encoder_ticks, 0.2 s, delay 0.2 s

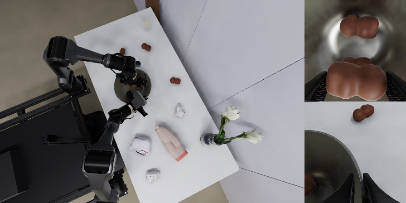R joints 61 120 -64 78 -37 -39, 338 59 87, 76 27 -59, 22 -96 -16, 9. L joints -26 105 -73 -2 64 -77, 304 153 119, -8 -2 -100, 78 -62 -5, 64. Camera 279 -163 953, 10 21 -97, 91 -41 0
2738,3410,1325,2936,1633,1605,9,1757,3248,1216,2026,2774,1172,64

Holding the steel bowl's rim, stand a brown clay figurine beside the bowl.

2738,3410,1325,2936,1633,1605,4,1756,3238,1196,2031,2808,1163,24
